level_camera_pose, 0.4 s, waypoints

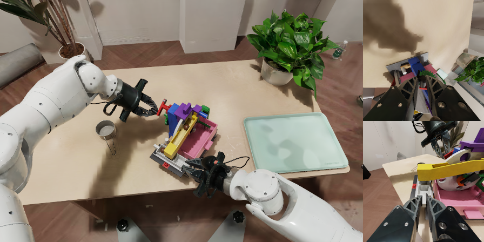R 22 696 273, -72 51 47, 55 1 84, 8. L -93 661 459, 66 75 8, 48 -50 72, 13. Camera 816, 0 85 53, 100 0 0
R505674318428551547555501584008 L477665365566575508548450572013

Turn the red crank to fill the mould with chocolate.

R505674318428550548556501583000 L476659364566575508548450572000
